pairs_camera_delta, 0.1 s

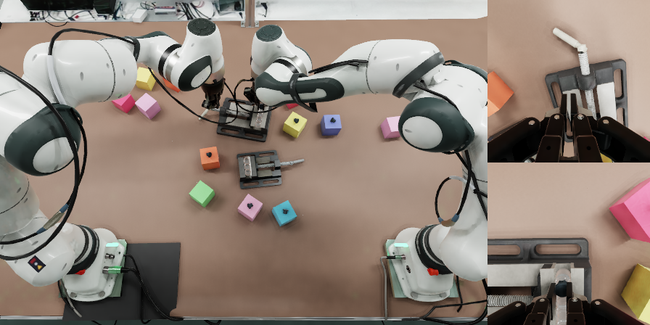R 65 -208 1108, 0 38 93, 98 19 -7, 15. L -98 -204 1053, 1 36 93, 41 -85 32, 7. Camera 1035, -1 -36 -93

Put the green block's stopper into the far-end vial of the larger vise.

R: position x=+0 y=+0 z=+1 rotation rx=+0.0 ry=+0.5 rz=-0.2 grip=+15 | L: position x=+0 y=+0 z=+0 grip=-1
